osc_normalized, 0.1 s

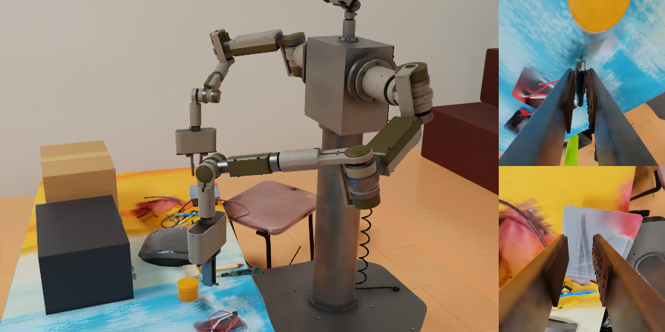R 420 -351 109, 1 0 -100, -100 9 -1, 22. L 584 374 84, 0 1 -100, -69 -72 0, 10. Camera 946 1677 894, -32 -88 -34, -94 34 0

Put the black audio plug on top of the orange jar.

[0.000, 0.000, 0.000, 0.000, 0.000, 0.000, 0.47, 0.070, -0.111, -0.015, 0.003, 0.002, 0.152, 1.00]
